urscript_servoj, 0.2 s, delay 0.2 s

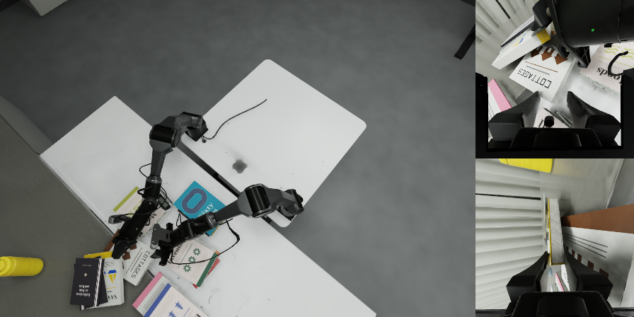R joints 27 127 -94 65 -21 32, 593 -71 154, 94 12 -32, -31 -5 -95, 24. L joints -32 117 -88 -1 14 26, 494 11 120, 66 -37 -65, -69 -64 -34, 48. Camera 338 294 1181, -29 -26 -92, -66 75 0
servoj([0.4662, 2.2081, -1.6439, 1.1345, -0.3626, 0.5522]) # right
rq_move(192) # right
servoj([-0.5544, 2.0477, -1.5345, -0.0136, 0.2487, 0.4551]) # left
rq_move(133) # left

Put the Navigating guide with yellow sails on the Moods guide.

servoj([0.4614, 2.1805, -1.6474, 1.1296, -0.3413, 0.5452]) # right
rq_move(255) # right
servoj([-0.5498, 2.0472, -1.5439, -0.0067, 0.2397, 0.4434]) # left
rq_move(135) # left
